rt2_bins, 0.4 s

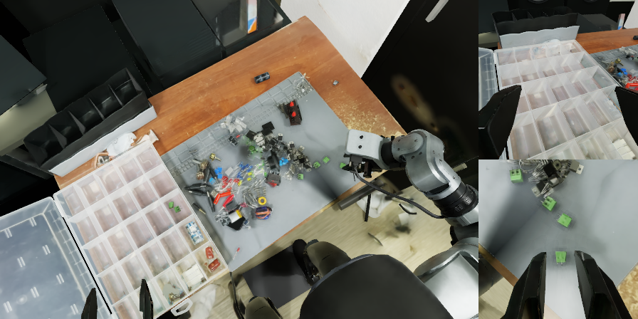R 232 -229 44, 34 38 -86, 73 -69 -1, 23. L 221 288 155, 91 -34 -25, -34 -94 6, 82. Camera 161 79 748, 26 -13 -96, -49 -87 -1

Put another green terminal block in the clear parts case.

0 128 128 127 128 128 128 180 128 128 128 128 128 128 0
